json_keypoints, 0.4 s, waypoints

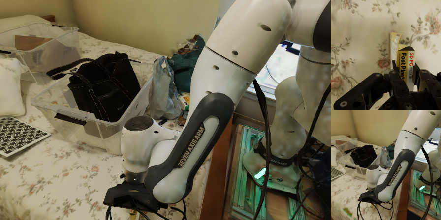R 396 368 69, -5 19 -98, 94 34 2, 22. Camera 254 536 689, 28 -71 -65, -90 -43 8
{"arm": {"points": [402.7, 344.5, 186.8, 376.8, 360.7, 68.8, 416.0, 374.8, 69.5]}}

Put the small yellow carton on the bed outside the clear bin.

{"arm": {"points": [404.9, 343.0, 182.7, 380.5, 361.2, 64.8, 419.6, 375.4, 66.3]}}
